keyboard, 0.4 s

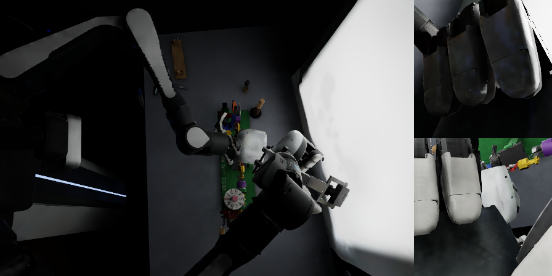R 233 549 60, 38 79 -49, -7 -50 -86, 90, tips 27 132 70, 31 13 79, 22 72 5, 35 72 -11, 50 70 -24. L 102 728 177, -3 94 -34, 100 3 0, 9, tips 38 -88 69, 36 -52 70, 19 -71 12, 34 -70 -2, 41 -78 -26. Camera 866, 0 96 29, 100 0 0

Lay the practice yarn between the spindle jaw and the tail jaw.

R> z4 L> d1 f2 w1 x9
